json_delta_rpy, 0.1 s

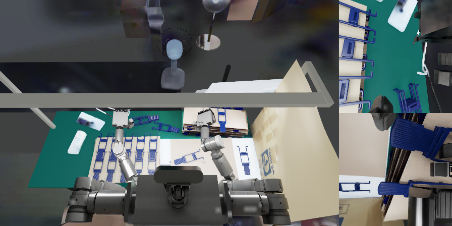R 541 -220 191, -6 -37 -93, -86 49 -14, 76, tips -58 -48 146, -86 -145 147, -51 -145 140, -6 -90 64. L 577 360 178, 6 1 -100, 86 51 6, 84, tips -58 67 139, -75 159 130, -56 188 129, -11 105 33. Camera -133 18 1370, 55 2 -84, 1 -100 -1

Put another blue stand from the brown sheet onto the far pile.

{"right": {"position": {"x": 0.6, "y": -1.2, "z": -0.7}, "rotation": {"roll": -0.1, "pitch": 0.3, "yaw": -0.3}, "grip": 0.60}, "left": {"grip": 0.67}}
